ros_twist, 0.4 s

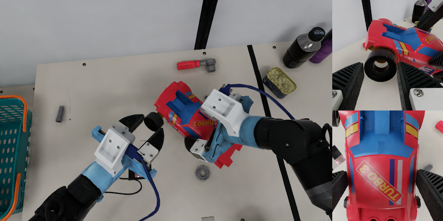R 318 -147 171, 38 44 -82, 73 -68 -2, 95. L 320 -16 193, 67 -64 -38, -69 -72 0, 45. Camera 169 -44 723, 33 -3 -94, -11 -99 -1

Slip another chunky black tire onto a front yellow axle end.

right_twist: {linear: {x: 0.000, y: 0.000, z: 0.000}, angular: {x: 0.00, y: 0.00, z: 0.00}}
right_gripper: {position: 0.054}
left_twist: {linear: {x: 0.001, y: -0.001, z: -0.001}, angular: {x: 0.00, y: 0.00, z: 0.00}}
left_gripper: {position: 0.030}
